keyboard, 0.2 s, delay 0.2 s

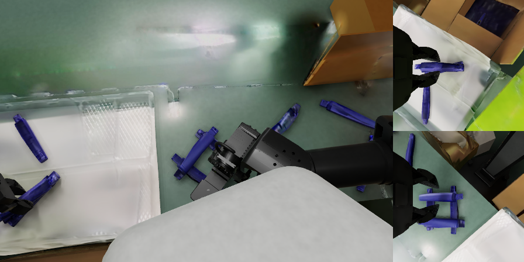R 81 819 143, 0 100 0, -79 0 61, 53. L -440 806 71, 0 100 -1, -63 1 78, 31. Camera 869, 0 95 30, 100 0 0

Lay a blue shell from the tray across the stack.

R> d12 r2 w9 e1 z5 L> d29 r1 w4 q7 x31
